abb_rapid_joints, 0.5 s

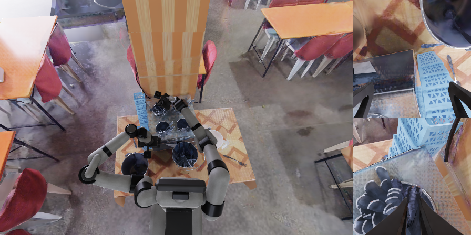R joints -45 -7 -29 -67 -11 36 -60, 602 159 308, 17 71 -69, 98 -16 7, 14. L joints 51 114 81 -133 13 -49 -82, 307 188 268, 1 1 -100, -2 100 1, 89. Camera -121 23 1398, 50 0 -87, 4 -100 2
T_ROB_R: MoveAbsJ [-45.2,-7.2,-28.8,-66.8,-11.4,36.1,-60.5], vmax, fine, tool0;
T_ROB_R: g_MoveTo 13.6;
T_ROB_L: MoveAbsJ [50.6,114.3,80.6,-133.3,13.2,-48.7,-81.9], vmax, fine, tool0;
T_ROB_L: g_MoveTo 89.1;

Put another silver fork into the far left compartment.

T_ROB_R: MoveAbsJ [-44.7,-7.4,-29.1,-66.0,-11.7,35.8,-60.0], vmax, fine, tool0;
T_ROB_R: g_MoveTo 7.3;
T_ROB_L: g_MoveTo 89.7;
